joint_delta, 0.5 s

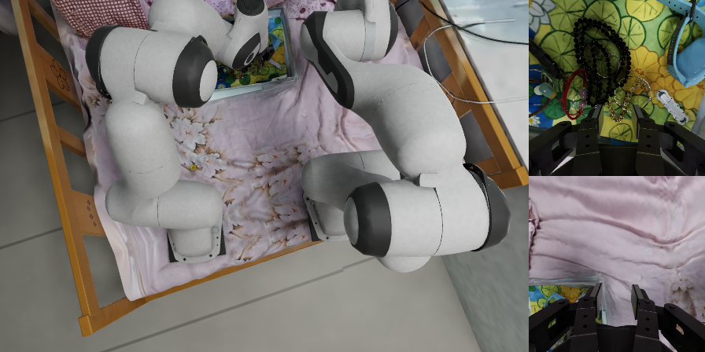R joints -3 -34 -2 -159 -1 125 43, 340 -249 274, 0 0 -100, -100 4 0, 34. L joints -12 26 -15 -132 16 156 -95, 451 -36 48, -1 0 -100, 16 -99 0, 33. Camera -102 9 1214, 15 -2 -99, -14 -99 0

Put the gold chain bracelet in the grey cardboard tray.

R500500500500500500500499 L525435470476464462527552
